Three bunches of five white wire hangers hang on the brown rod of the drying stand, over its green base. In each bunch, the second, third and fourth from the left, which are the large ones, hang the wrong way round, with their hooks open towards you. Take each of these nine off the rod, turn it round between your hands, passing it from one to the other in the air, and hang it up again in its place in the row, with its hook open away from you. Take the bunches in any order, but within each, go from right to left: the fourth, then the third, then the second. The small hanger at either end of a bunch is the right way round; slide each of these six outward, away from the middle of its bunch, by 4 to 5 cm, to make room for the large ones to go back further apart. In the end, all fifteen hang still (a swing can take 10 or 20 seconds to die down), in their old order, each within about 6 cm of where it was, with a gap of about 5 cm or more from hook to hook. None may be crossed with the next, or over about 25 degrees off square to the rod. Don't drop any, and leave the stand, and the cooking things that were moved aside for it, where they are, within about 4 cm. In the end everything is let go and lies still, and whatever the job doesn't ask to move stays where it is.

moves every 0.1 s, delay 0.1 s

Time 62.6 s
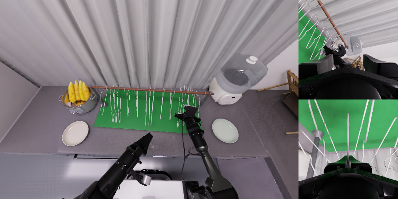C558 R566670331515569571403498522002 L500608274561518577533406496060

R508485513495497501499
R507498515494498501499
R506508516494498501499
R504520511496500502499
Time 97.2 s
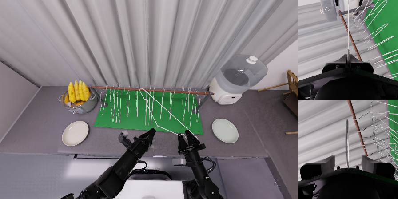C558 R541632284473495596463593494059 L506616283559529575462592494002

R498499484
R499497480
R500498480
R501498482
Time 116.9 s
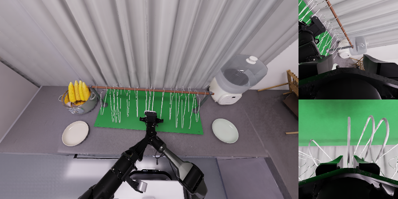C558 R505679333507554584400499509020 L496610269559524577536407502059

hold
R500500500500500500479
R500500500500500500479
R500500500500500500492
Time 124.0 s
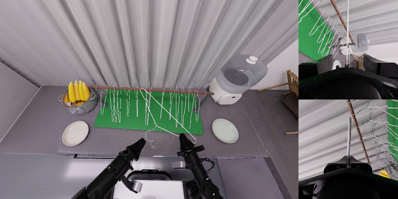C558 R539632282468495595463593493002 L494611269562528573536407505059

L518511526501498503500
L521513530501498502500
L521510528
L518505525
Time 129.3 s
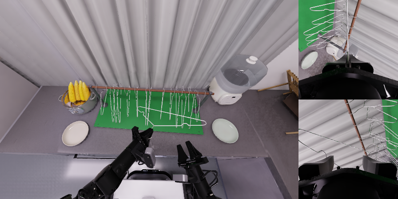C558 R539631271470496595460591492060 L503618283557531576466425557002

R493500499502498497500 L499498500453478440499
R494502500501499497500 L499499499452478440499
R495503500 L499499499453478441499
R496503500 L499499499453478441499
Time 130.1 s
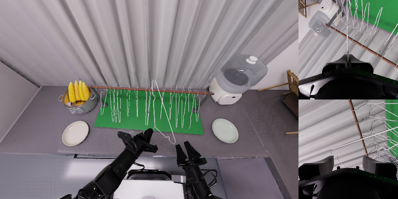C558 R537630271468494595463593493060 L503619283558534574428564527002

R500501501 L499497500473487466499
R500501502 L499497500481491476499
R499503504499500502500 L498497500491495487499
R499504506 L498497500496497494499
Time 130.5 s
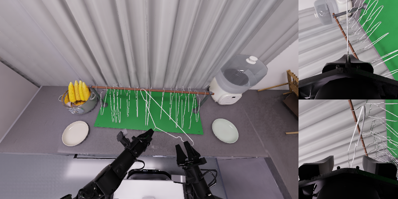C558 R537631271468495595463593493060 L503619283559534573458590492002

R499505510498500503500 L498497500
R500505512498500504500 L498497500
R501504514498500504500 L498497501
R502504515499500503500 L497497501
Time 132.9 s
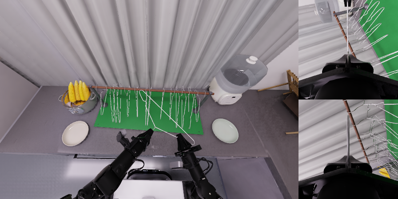C558 R537634282467496594461591491002 L503619283559534573459591491002

hold
hold
hold
L500499499500500499540
L499499499500500500540
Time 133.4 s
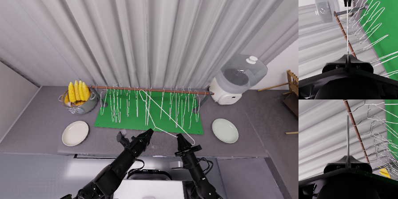C558 R537634282468495595461592491002 L503619283559533573460591491012

L497500498500500501540
R497499498 L495502497500500503528
R497499498 L491500490500500503514
R497499498 L486499485499500503500
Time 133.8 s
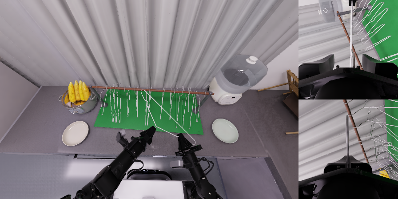C558 R538635283469496595461592492002 L503617282560531574462592491057

R500502499498500502499 L481498478499500503500
R503504499496501504499 L478499475498500504500
R506514498491504510499 L480503477498499505500
R508522496487506515499 L482506480497499505500
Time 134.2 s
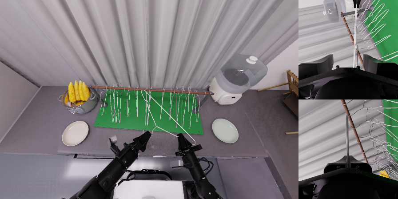C558 R539636283471498596458590489002 L496611274562529573464593494059

R509529493482508520499 L488509487497499506500
R509534491478509523499 L493512493497499506500
R502533491476509526499 L499514498497499506500
R494531492475509528499 L502514501498499506500
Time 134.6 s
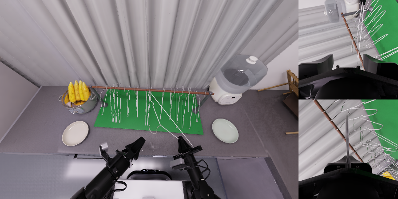C558 R541647280480516597438574475002 L492609269561529573464593493059

R481525500477511530499 L503514502498499506500
R470520509479512530499 L503514502498499505500
R460515524483515529499 L502514502498499505500
R456510535488517528499 L503513502498499505500
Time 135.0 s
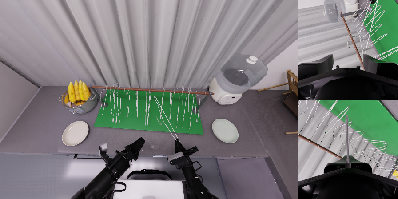C558 R535655281487536592414542471002 L492610269561530573463593492059

R455504547494520527499 L503510502499499504500
R456501555498522525499 L503507502
R462496558501522524499 L503505502
R466494558504521523499 L502504501
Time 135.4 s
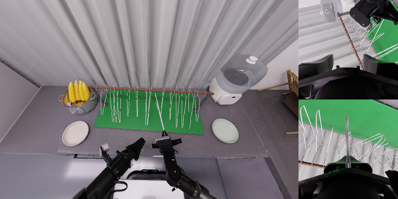C558 R518661298500544590401515492002 L492612270559533574460591492059

R474494554505517519499 L501502501
R480492551506514516499
R490488546506507510499
R498485542507502505499
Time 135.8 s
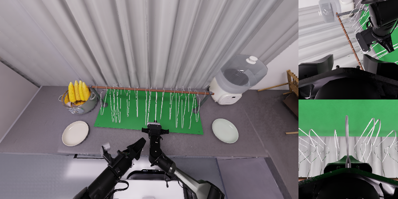C558 R509666314508545589400500509002 L492613270559533574460591491059

R504483537507499502499
R505482533508497501499
R505489527507498501499
R504497523506498502499
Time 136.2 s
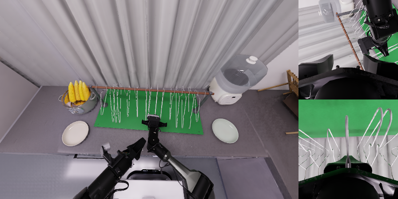C558 R510672327511545589401499513002 L492613270559533574460591491059

R502501517505499502499
R501503513504499502499
R500501508503498500499
R500499505503498500499
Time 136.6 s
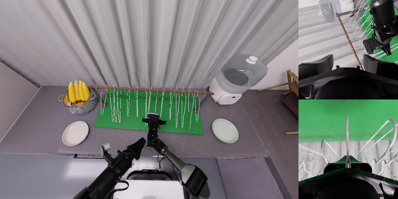C558 R510681333512547588401500514002 L492613270559533574460591491059

R501489502504498500499
R501487500503498501499
R502486498503498500499
R502486498502498500499
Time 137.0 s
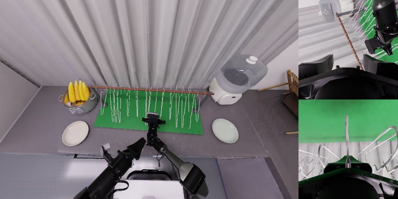C558 R510682334512546588401499514002 L492613270559533574460591491059

R502486498502498500499
R502486498502497500499
R501487498502498500499
R501488498
R501488499
R500489499
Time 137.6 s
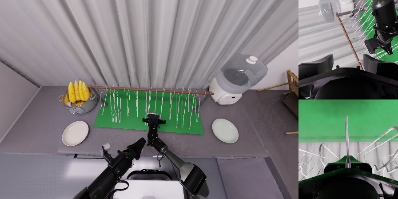C558 R510682333511546588401500512002 L492613270559533574460591491059

R500491499
R501494500
R500496500
R500498500
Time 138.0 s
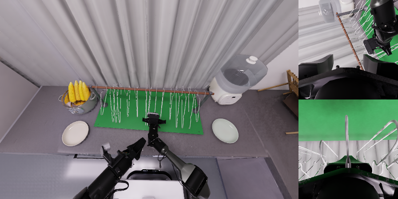C558 R510680333510545589401499511002 L492613270559533574460591491059

R500498501
hold
hold
hold
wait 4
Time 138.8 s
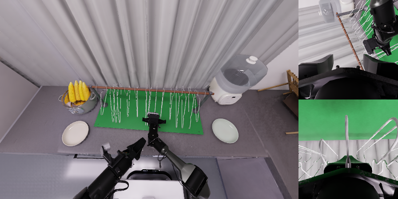C558 R510679333510544589401499512002 L492613270559533574460591491059

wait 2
R502501501
R504501502
R504501502
R504502502
R503504502
R502506502
R502508502499500500499
R502511502498500499499
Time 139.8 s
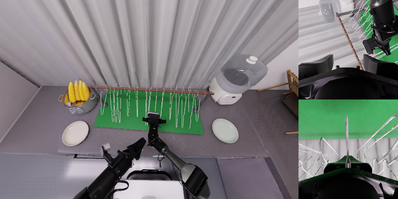C558 R510678334510544589401499512002 L492613270559533574460591491059

R501511501
R502510501
R502509501498500499514
R502508501498500499512
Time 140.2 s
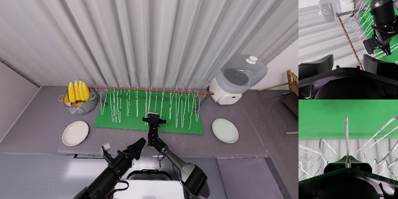C558 R510679334511544589401499512003 L492613270559533574460591491059

R502508501498500500508
R502508501
R501508501
R501507500
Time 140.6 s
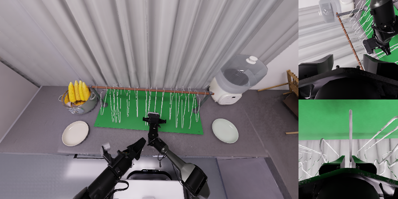C558 R511679334511544589401499513013 L492613270559533574460591491059

R499504498
R499500497
R498492494
R497485491
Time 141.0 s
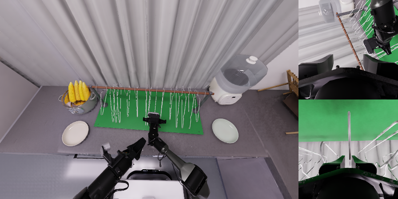C558 R511681334511545588401499513013 L492613270559533574460591491059

R496473487501499500500
R495461483503499500500
R493452484506499501508
R491449485508498502508
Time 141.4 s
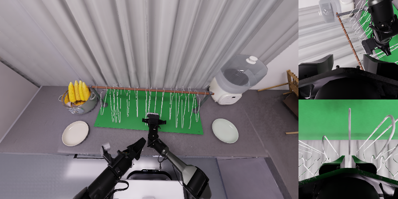C558 R509675331510545589401500511014 L492613270559533574460591491059

R487455488508497502505
R484460490507497502500
R480473494505497502500
R478483498502498502500
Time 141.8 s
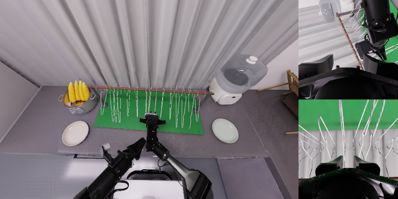C558 R506663327507540592400498509021 L492613270559533574460591491059

R476492501500498502500
R475498501499497502500
R481509502497498500500
R486518503495499498500
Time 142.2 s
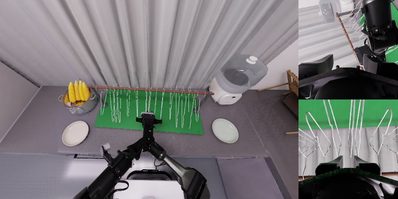C558 R499662328505541591400495508021 L492613270559533574460591491059

R492525507495500498500
R496528509496500498500
R499524511
R500522512
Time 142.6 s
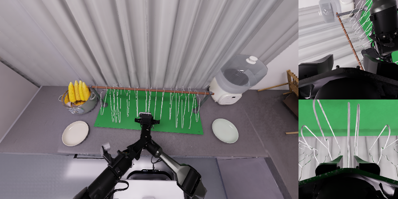C558 R498671329508546588400500509021 L492613270559533574460591491059

R499517511501500501500
R498513510
R497508507
R498504505
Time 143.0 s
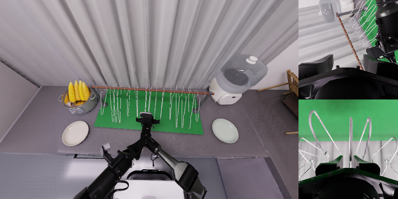C558 R499678333509547588401500511021 L492613270559533574460591491059

R498499503
R498496502
R498495501
R498495501
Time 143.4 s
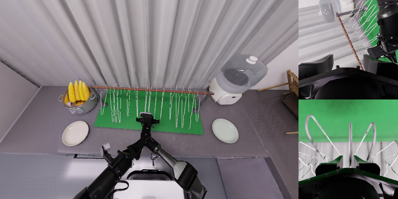C558 R499680333509547588401500510021 L492613270559533574460591491059

R498495501
R498495501
R499496501
R499496500
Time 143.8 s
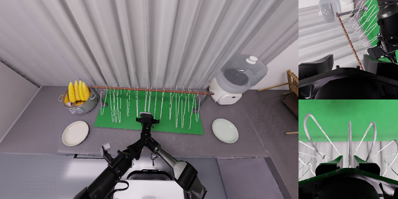C558 R498680334508546588400499510021 L492613270559533574460591491059

R500497500
R500498500
hold
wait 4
R500499500500500500479
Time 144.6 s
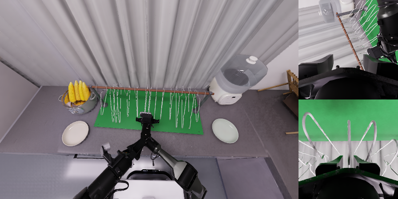C558 R498679334508546588400499509021 L492613270559533574460591491059

R500499500500500500479
R500499500500500500492
hold
hold
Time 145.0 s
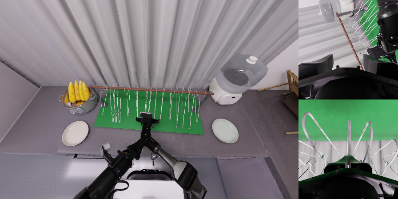C558 R498679334508546588400499509002 L492613270559533574460591491059

hold
R500495500 L500500499499501500500
R500491500
R501486501500499500499 L499500499498503499500
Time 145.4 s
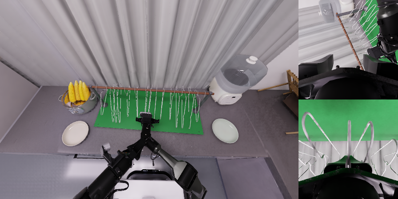C558 R498679334508546588400499509002 L492613269559533573459591492059

R502482501 L497499500498504498500
R503476503499498500499 L496498499497505497500
R503471505498497501499 L495496497498505496500
R504470508497496501499 L495496496498504496500
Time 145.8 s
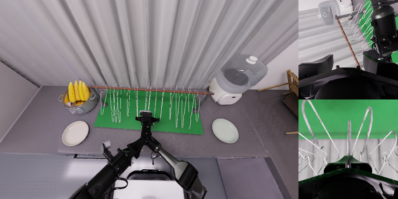C558 R498674334506547588400499508002 L492614270562535570460591490059

R504472510496495502499 L496496496499503497500
R503479512496496502499 L498497497499502498500
R500487513495496501499 L499498497
R498504514494497501499 L499498497
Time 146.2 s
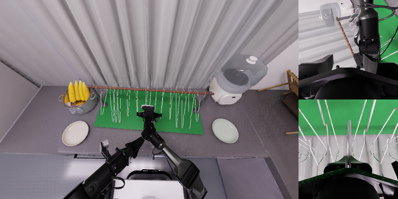C558 R500665338503551586400497505002 L491613270564535569461591490059

R496518514493497501499 L499497497
R494527510495497501499 L499497497
R493529505498497501499 L499498498
R491528499501497502499
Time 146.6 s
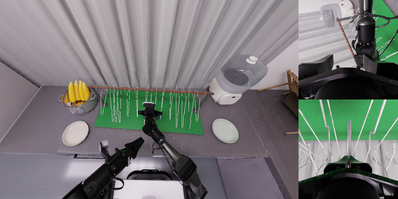C558 R502672341504558581400499506002 L491613270565535568462592490059

R490527495502497503499
R490520490503497503499
R489514486504497503499
R489511481504498502499
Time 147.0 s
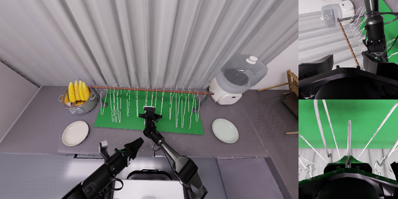C558 R503683338506558581400500507002 L491612269565534568462592490059

R491510477504498502499
R493506470504499501499
R496504465504500500499
R495496460504500502499
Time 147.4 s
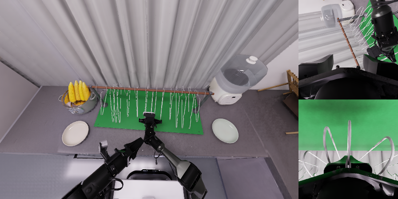C558 R502685330506555583400500507002 L491612269565534568462592490059

R494491456503500503499
R495484452501499507499
R498480449499499509499
R506474449500496505499
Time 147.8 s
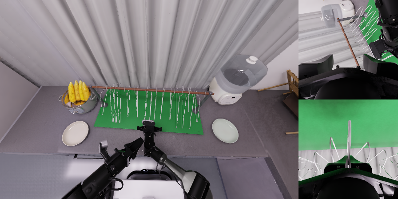C558 R500680317501553585400494505002 L491612269565534568462592490059

R513472449501493501499
R519473449502490497499
R521475450503488494499
R524481452504485488499
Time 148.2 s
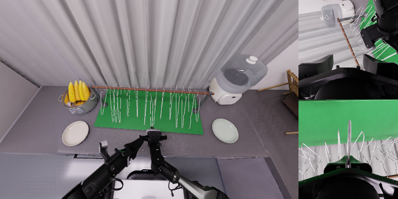C558 R505667300491549587401488496002 L491612269565534568462592490059

R527485454506482482499
R531489461510478474499
R532490467514475467499
R530492479519476462499
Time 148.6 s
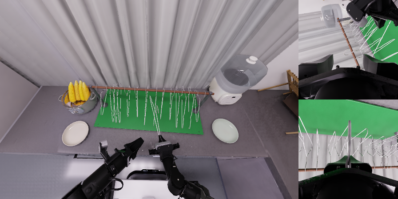C558 R520655283480541589404508474002 L491612269565534568462592490059

R525492488522477460499
R519489497525480459499
R515486504527483459499
R510481508528486460499
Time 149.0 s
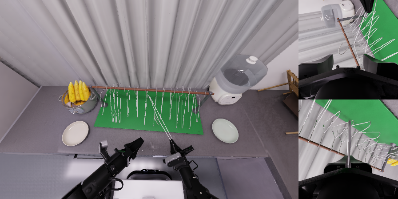C558 R533648279474524593422552464002 L491612269565534568462592490059

R505478509529488461499
R499478508526490465499
R496480507523491469499
R492486506516493476499
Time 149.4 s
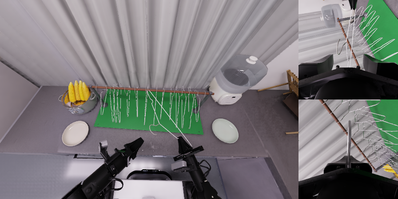C558 R540635280470501595449584483002 L491612269565534568462592490059

R491491506511495482499
R489500507505496488499
R488505508501497492499
R487511510497498495499
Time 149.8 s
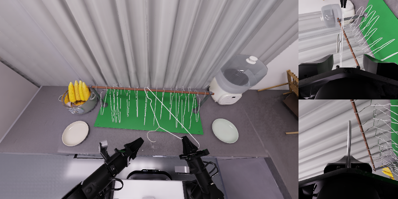C558 R541629278467491594461592496002 L491612269565534568462592490059

R486515511495498497499
R486516512494499498499
R486517513493499498499
R486517513493499499499
